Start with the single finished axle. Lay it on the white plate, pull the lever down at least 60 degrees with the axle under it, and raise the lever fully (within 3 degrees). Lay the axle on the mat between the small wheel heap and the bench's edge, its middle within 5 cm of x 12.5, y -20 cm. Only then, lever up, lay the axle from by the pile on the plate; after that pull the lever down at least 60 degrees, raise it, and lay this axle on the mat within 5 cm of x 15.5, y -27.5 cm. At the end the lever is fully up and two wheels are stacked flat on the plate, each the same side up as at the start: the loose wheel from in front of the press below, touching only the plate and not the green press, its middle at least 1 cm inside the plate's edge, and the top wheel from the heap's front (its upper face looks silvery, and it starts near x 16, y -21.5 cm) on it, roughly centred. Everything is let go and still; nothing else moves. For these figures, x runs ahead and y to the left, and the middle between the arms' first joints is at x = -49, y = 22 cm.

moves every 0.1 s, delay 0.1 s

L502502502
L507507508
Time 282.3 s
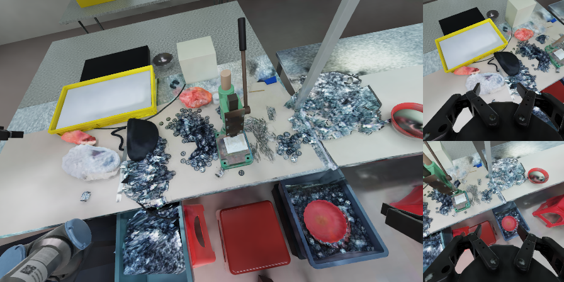C561 R583594262510587549597502477087 L327594326513587548596501473088

L516516517499502500500
L528526526
L541534531499503500500
L555540532500503500500
L568544529500504500500
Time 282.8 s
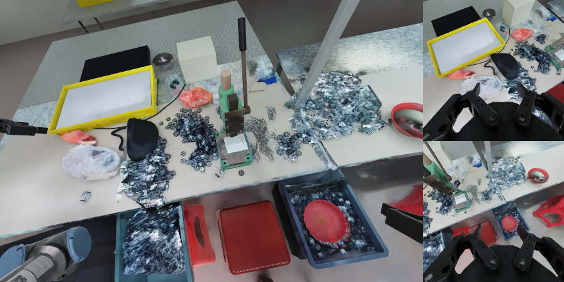C561 R583594262510587549597502477087 L339604335514587547595501470088

L580548522501504499500
L588550512502503498500
L591550501503503497500
L589547491503503497500
L581542484503503497500
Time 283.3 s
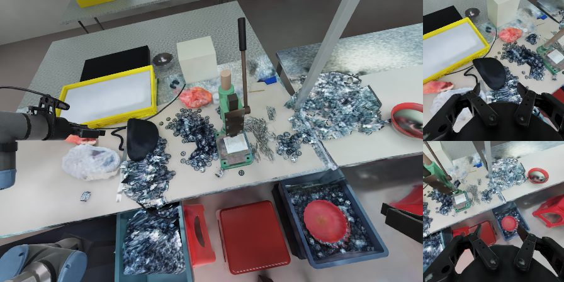C561 R583594262510587549597502477087 L376625342519585549594499465088

L569535480502502497500
L552527480502501497500
L532517486
L514508493
L503502499
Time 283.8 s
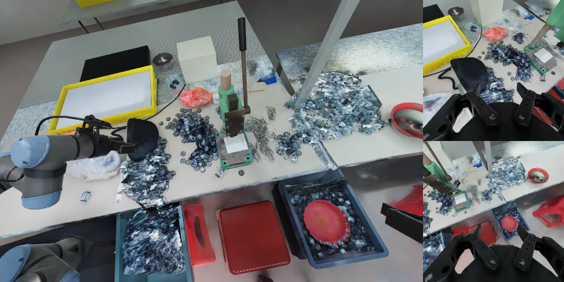C561 R583594262510587549597502477087 L401638334524583551593497462088

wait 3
L504501502500501500500
L516504507502502500500
L533510513504504500500
L552518517506505499500
L568526517507507499500
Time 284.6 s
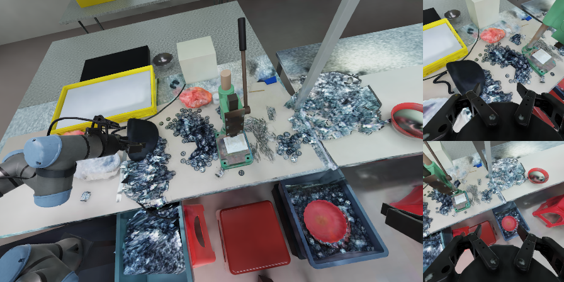C561 R583594262510587549597502477087 L409640337525581553591498459088

L582534513509508498500
L592543504510508498500
L597552493510508496500
L598559480509508496500
L592564469508509495500
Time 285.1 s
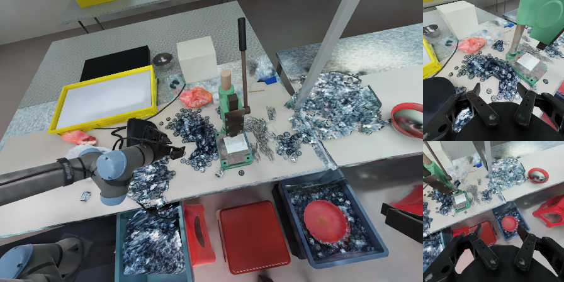C561 R583594262510587549597502477087 L447658339535572560586501448088

L583564460508508495500
L569561456507507494500
L555554457506506495500
L539543463504505496500
L523527475502503498500
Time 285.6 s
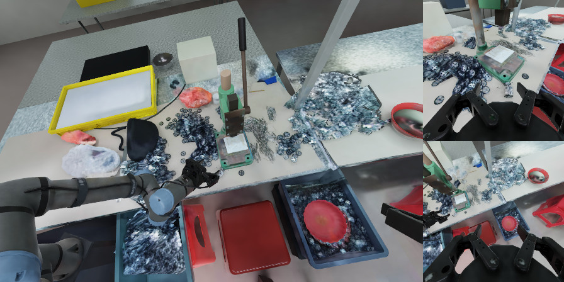C561 R583594262510587549597502477087 L480685321548562563579500439088

L509512489
L502503498
hold
hold
hold
L503506502500500500460
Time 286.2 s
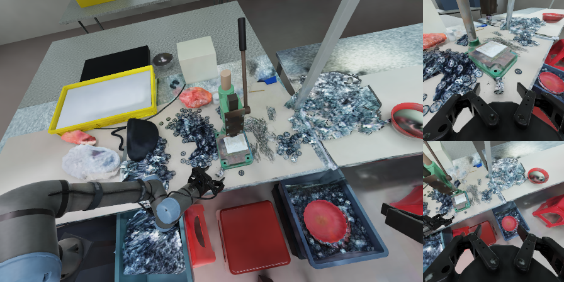C561 R583594262510587549597502477087 L484690317550560562578500437088

L505510504500500500460
L507514506500500500461
L507513507500500500478
L507514507500500500495
L505509504
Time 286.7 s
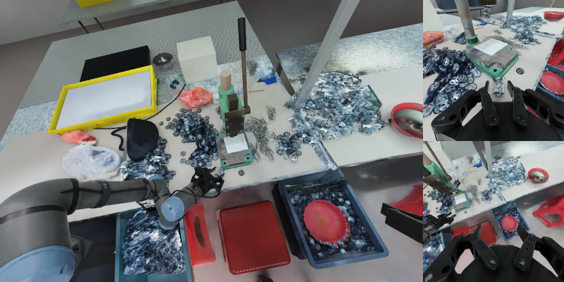C561 R583594262510587549597502477087 L486694319550560562578500438048

L503508503
L503506502
L503507502
L503504502
L501502501500500500460
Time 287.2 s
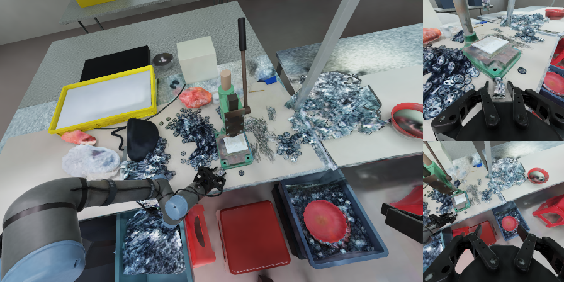C561 R583594262510587549597502477087 L488698321550560562578500438048

L501501501500500500460
L500501500500500500460
L500501500500500500470
L499495499500500500473
L499489498500500500473
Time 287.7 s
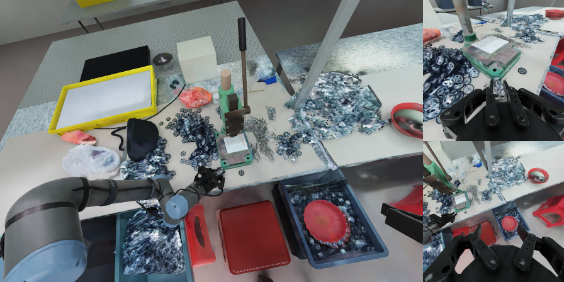C561 R583594262510587549597502477087 L488698321550560563578500438027

L499484498500500500473
L499481499
L499482498
L499481498
L499482498
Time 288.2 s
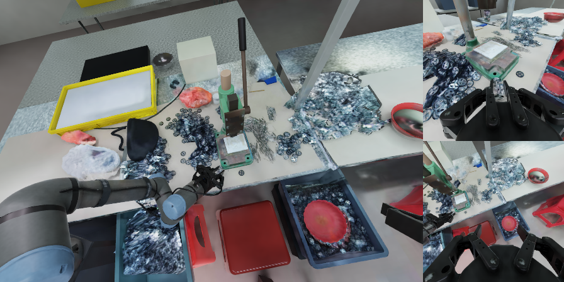C561 R583594262510587549597502477087 L488692320550560563578500438027

L499482499
L499483498
L499482498
L499482498
L499482498
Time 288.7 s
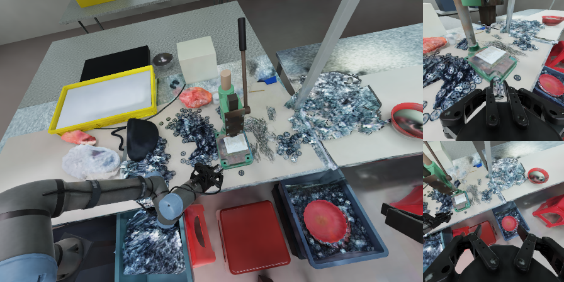C561 R583594262510587549597502477087 L487684320550560563578500438027

L500489499
L500494499
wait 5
L503499503500502500490
L510502512499507501490
L519504525498513502490
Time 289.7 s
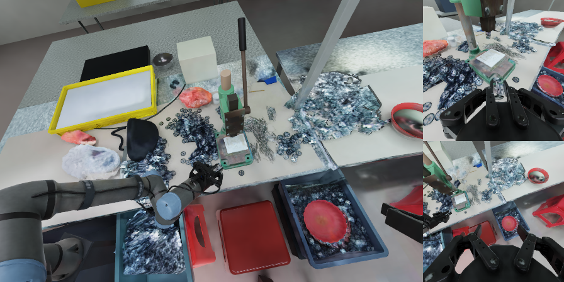C561 R583594262510587549597502477087 L488681320551560562577500437027

L524506537498519502490
L525503544498523501490
L522499548500525499490
L517495548501525497490
L511493543502522496490
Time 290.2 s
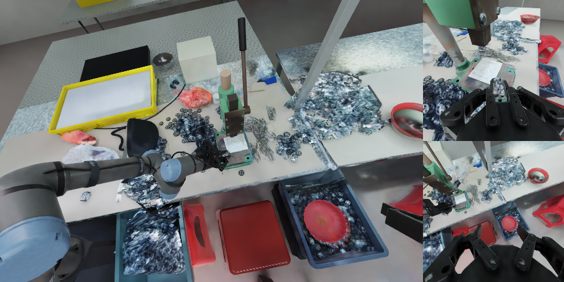C561 R583594262510587549597502477087 L498681337567561542553499415027

L505492535502518496490
L502494523502511497490
L500498511501505499490
L500501503
L499503500
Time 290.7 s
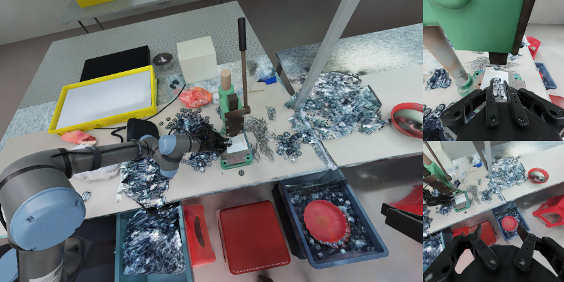C561 R583594262510587549597502477087 L500677349577557528535500406027

hold
hold
L504506502
L507510503
L510513504
L510513503
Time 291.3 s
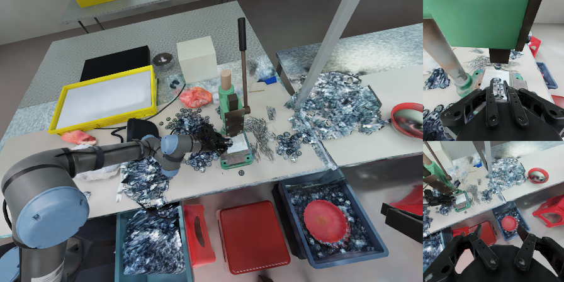C561 R583594262510587549597502477087 L502680350577558528535500406027

L510513503500499500490
L508510502
L506508502
L506507502
L505507502
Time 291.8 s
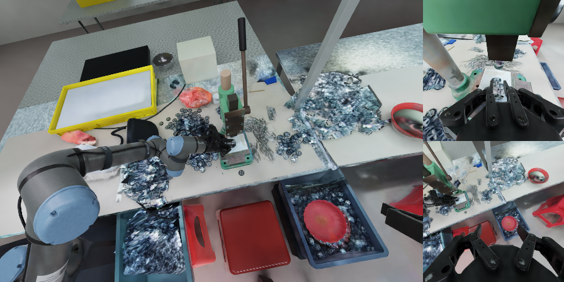C561 R583594262510587549597502477087 L505684351576558529536500407027

L504505501
L501503500500499500540
L501502500500499500540
L497497498500500500540
L494492497500500500536
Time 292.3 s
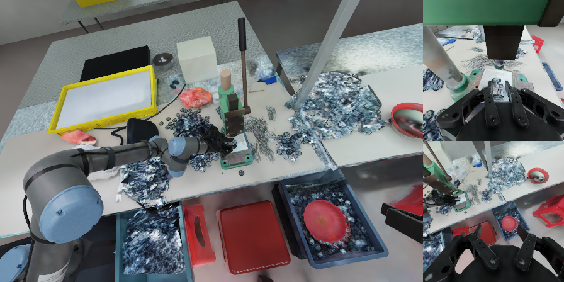C561 R583594262510587549597502477087 L506685352576557530536500407042

L491487496500500500523
L491484497500500500509
L491485497
L491486497
L495491498
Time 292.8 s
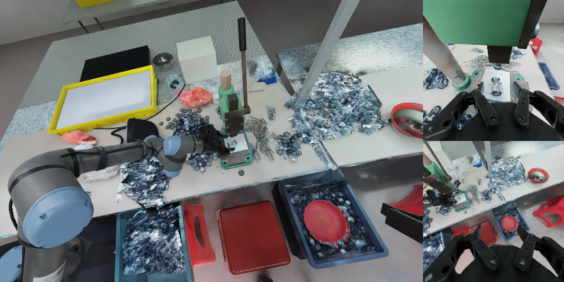C561 R583594262510587549597502477087 L503680350576558529536500407072

L498495499
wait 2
L495497502499498500500
L480493510496493501500
L456488520491486502500
L430483527486479503500
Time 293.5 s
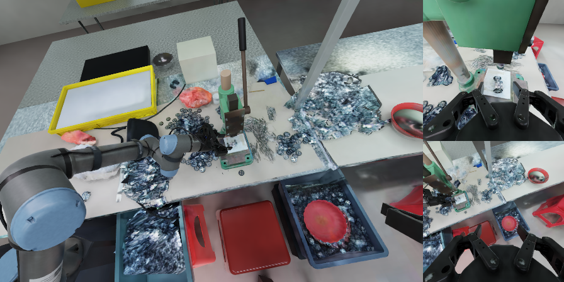C561 R583594262510587549597502477087 L498678352574559531541497409072

L406480527481472504500
L385479523479466505500
L368481513477461505500
L356486498476457504500
L349492479476454504500
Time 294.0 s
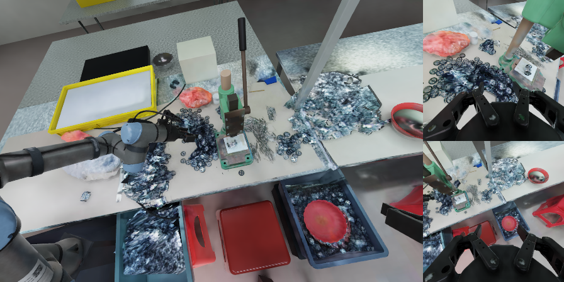C561 R583594262510587549597502477087 L450669361551575542579478443072

L347500460477452504500
L403502469486469503500
L408507459487469503500
L403514444486465503500
L373522417482452504500
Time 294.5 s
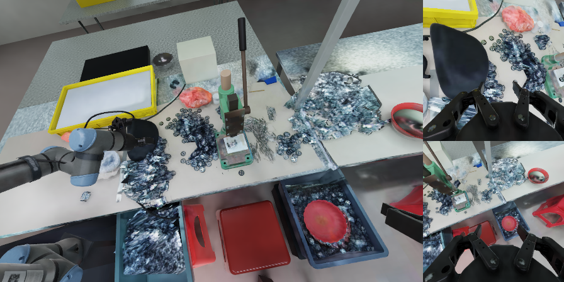C561 R583594262510587549597502477087 L396670346521589539597475505072

L392527413484455504500
L410529414486460505500
L429530419488465505500
L446527431491472504500
L463522447494479503500
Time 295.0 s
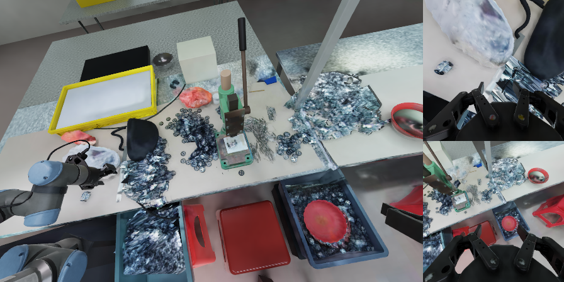C561 R583594262510587549597502477087 L352682309493597522574490567072

L478514468496487502500
L491506486498494501500
L497502496
hold
hold
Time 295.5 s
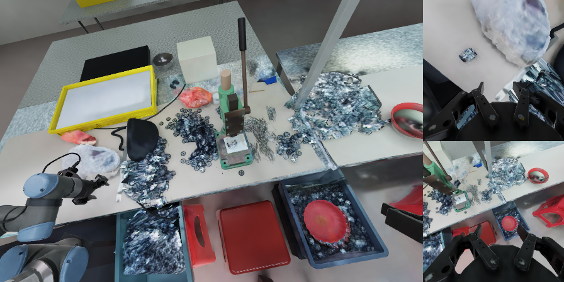C561 R583594262510587549597502477087 L344686298488598516562495578072

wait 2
L496501501499498500500
L484503502498492499500
L468505503496483496500
L454507503494475494500
L447507500493471492500
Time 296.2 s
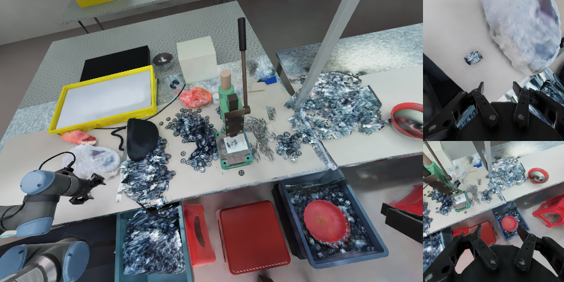C561 R583594262510587549597502477087 L337688298489599511552496586072

L446507497494471492500
L451505494496472492500
L461504493497477493500
L476503494498485495500
L489501497499493498500
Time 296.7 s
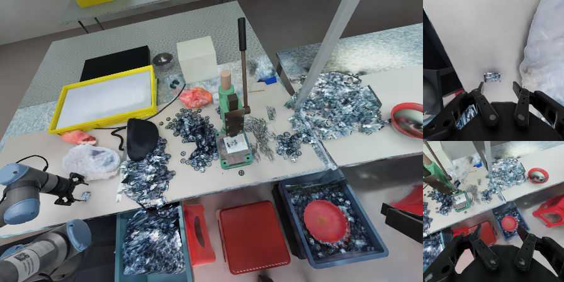C561 R583594262510587549597502477087 L316690296499600501512500599072

L498500500
hold
hold
hold
hold
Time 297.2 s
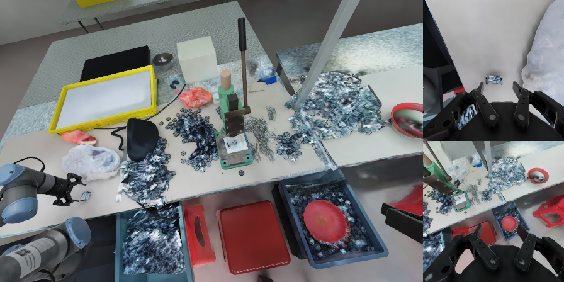C561 R583594262510587549597502477087 L314691296500600500508500600072

R499498505
R495491518502498500500
R489481539504496500500
R482472560506494499500
R475467579507493499500
R468465595508492499500
R460467608509491499500
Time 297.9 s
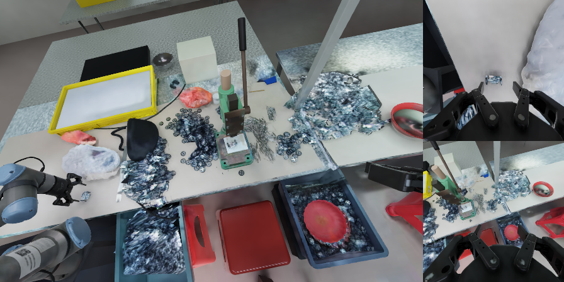C561 R576583286507583556599503484087 L314691296499600500508500600072

R452471617510490499500
R445479623511490499500
R440487624512490499500
R434497621512490499500
R432505613511490499500
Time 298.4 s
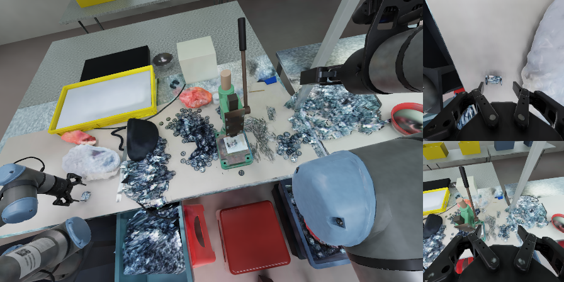C561 R553573339498572569600503499087 L314691296499600500508500600072

R432512604510490499500
R436518591509491500500
R441521577509493500500
R450522560507494500500
R461518544505496499500
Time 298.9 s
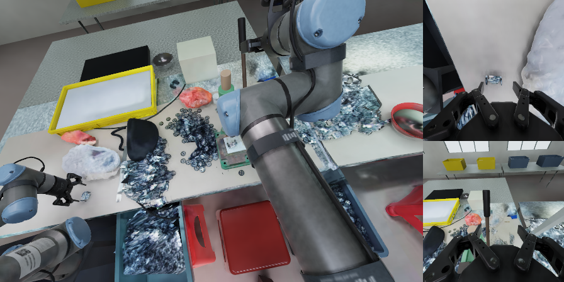C561 R525579382489561579599501513087 L314691296499600500508500600072

R476512526503497500500
R489506512
R497502503
hold
hold
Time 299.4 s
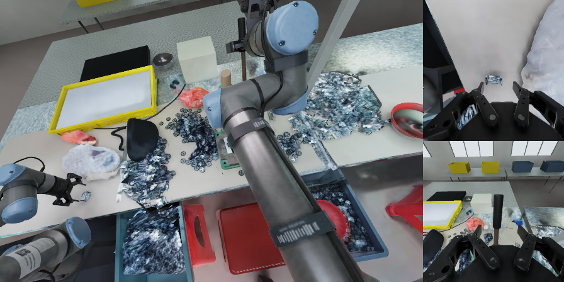C561 R517583391486558580599500517087 L314691296499600500508500600072

hold
R498503505500500500462
R496506510500500500462
R495507514500500500463
R495507514500500500477
R495507514500500500493
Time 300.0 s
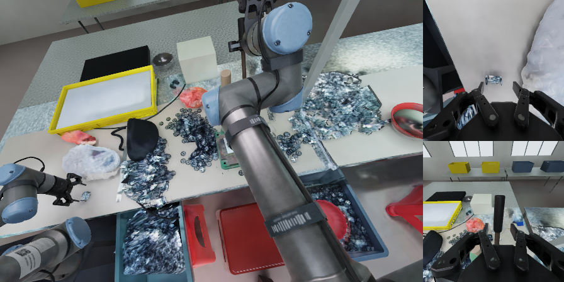C561 R516585395486558580599501517054 L314691296499600500508500600072

R496506511
R497504508
R499503504500500500460
R499502502500500500460
R500501501500500500460
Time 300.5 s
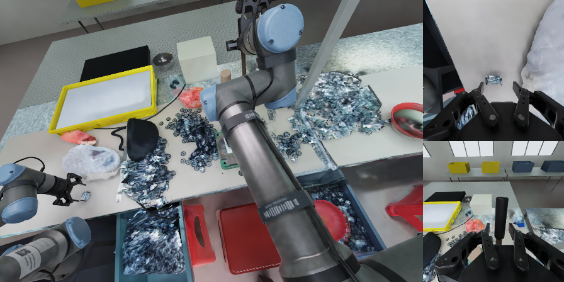C561 R514587399486558581599501517042 L314691296499600500508500600072

R500501500500500500465
R501498495502500500473
R501494490505500501473
R502492486507500501473
R502492486507500501490
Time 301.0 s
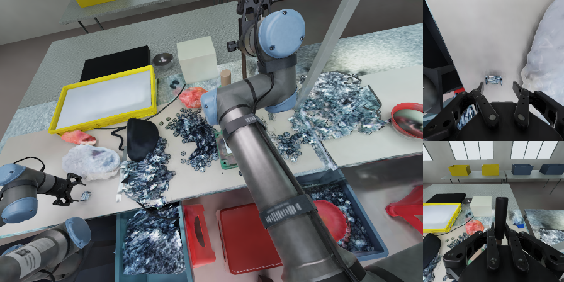C561 R515586397486554583599501516027 L314691296499600500508500600072

R502493486507500501490
R502493485507500501490
R503493485508500501490
R502493485507500501490
R502494485507500501490
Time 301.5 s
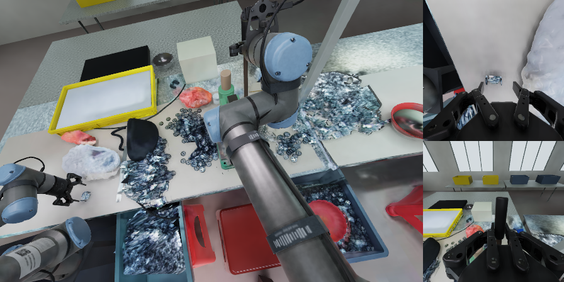C561 R516582391485543589599500516027 L314691296499600500508500600072

R502494485507500501490
R503494484508500501490
R502495485507500501490
R502495484507500501490
R502496484507500501490
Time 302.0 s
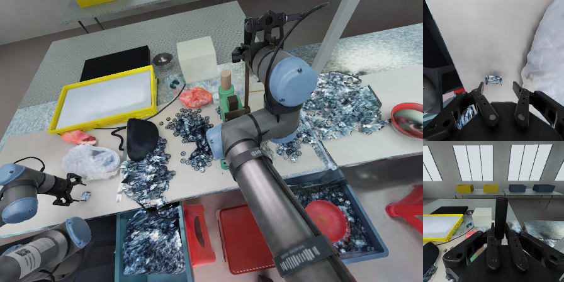C561 R517579384485532593599500516027 L314691296499600500508500600072

R503496483508500502490
R502496485507500501490
R502497485507500501490
R502498484507500501490
R503497483508500502490
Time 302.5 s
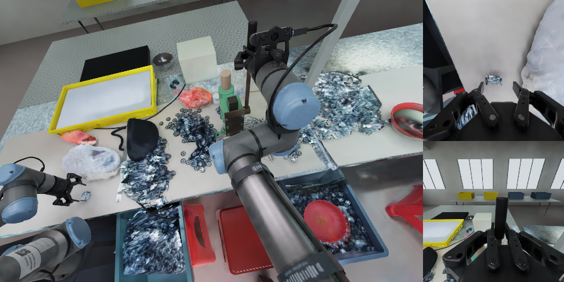C561 R518577378484521597599500516027 L314691296499600500508500600072

R502498484507500502490
R502498484507500501490
R502499484507500501490
R502499483508500501490
R502499484507500501490
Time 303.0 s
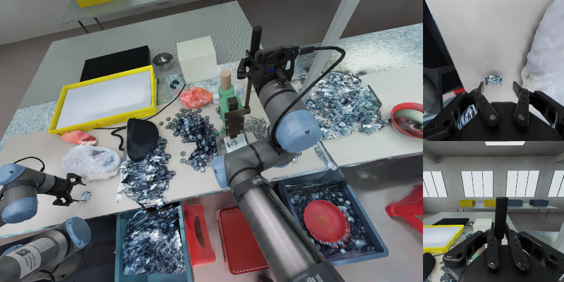C561 R520576370484508598599501516027 L314691296499600500508500600072

R502500484507500501490
R502501484507500501490
R502501483508500501490
R502501484507500501490
R502501484507500501490
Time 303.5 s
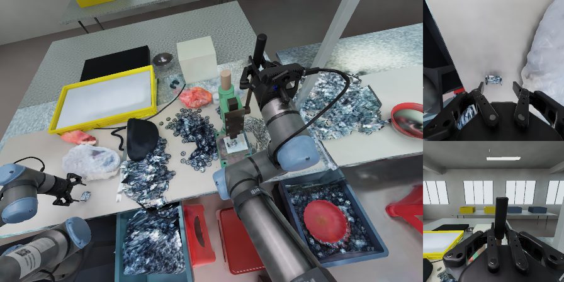C561 R521576363484496599599501516027 L314691296499600500508500600072

R502502484507500501490
R502502483508500502490
R502502485507500501490
R502503485507500501490
R502504485507500501490
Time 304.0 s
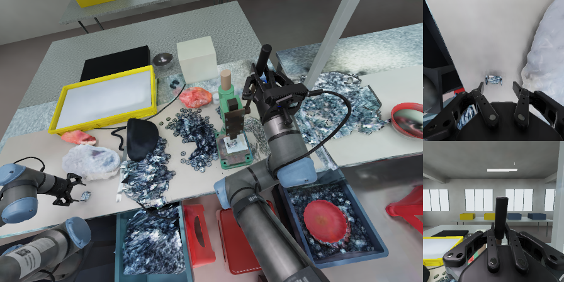C561 R522576356485485598599501516027 L314691296499600500508500600072

R502504483508500502490
R502504485508500502490
R502504485508500501490
R502505485507500501490
R502506484507500501490
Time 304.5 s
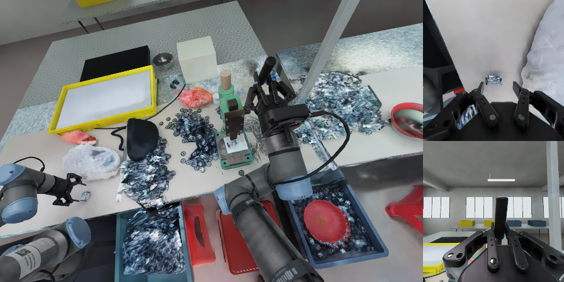C561 R523578349485472595599501516027 L314691296499600500508500600072

R502506485507500501490
R502506485508500501490
R501507485507500501490
R502507485507500501490
R501507486507500501490
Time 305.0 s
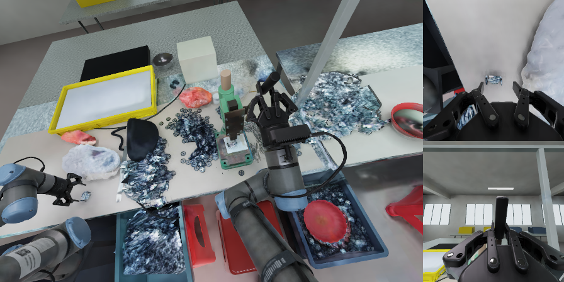C561 R524580342486461591599501515027 L314691296499600500508500600072

R501507486507500501490
R501507486507500501490
R501505491505500501490
R500503496
R498498505497499500490
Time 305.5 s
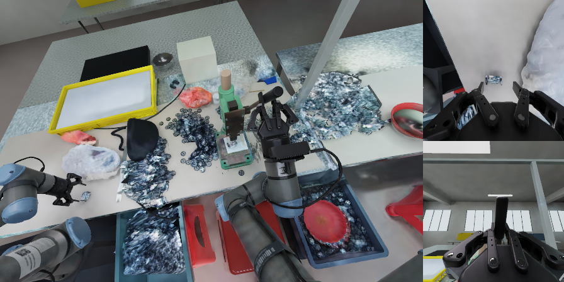C561 R525583337487452587599501515027 L314691296499600500508500600072

R497495511494499499490
R496494516491499498490
R496494514493500498490
R497495514492500498490
R497495515492500499490
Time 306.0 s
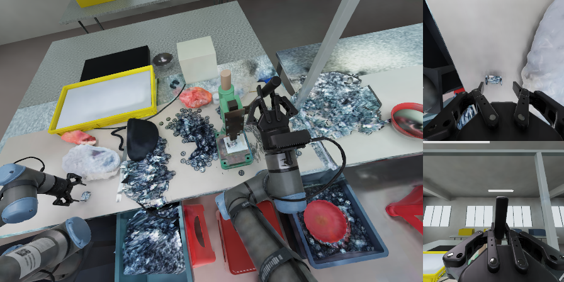C561 R525581342486460590599501516027 L314691296499600500508500600072

R496495516491499499490
R496495515493500499490
R496496515493500498490
R497496515492500498490
R496497516491499499490
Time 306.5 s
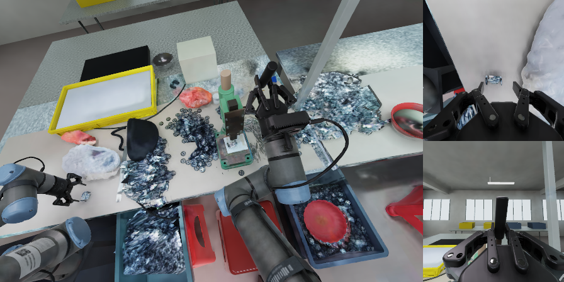C561 R523578348486471595599501515027 L314691296499600500508500600072

R497497514492499499490
R497497515493500499490
R496498515493500498490
R496498516492500499490
R497498515492499499490
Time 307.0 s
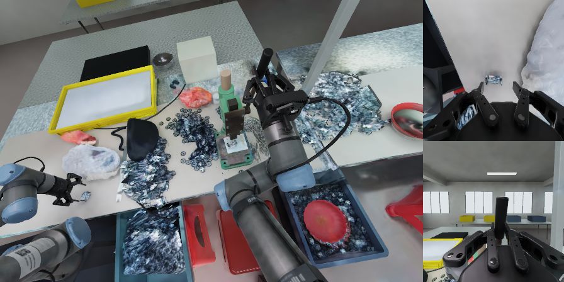C561 R522577355485483597599501515027 L314691296499600500508500600072

R497499515492499499490
R496499515492499498490
R496499516492500498490
R497500515492500499490
R497500515493500499490
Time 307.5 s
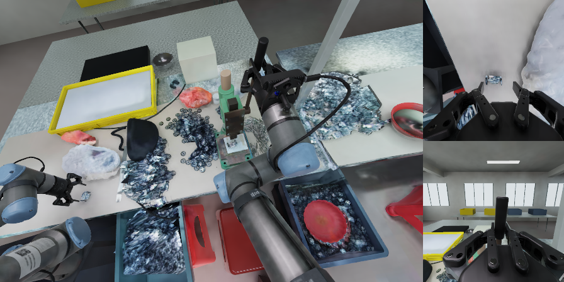C561 R521576362484495599599500516027 L314691296499600500508500600072

R497501515493500499490
R496501516492500498490
R497501515492500499490
R497502515492499499490
R497502515493499499490
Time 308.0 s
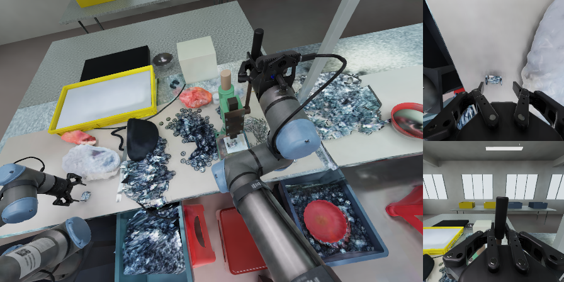C561 R520576369484507599599500516027 L314691296499600500508500600072

R496502516493499499490
R497502515493500499490
R497503515492500499490
R497504515492500499490
R497504516492500499490
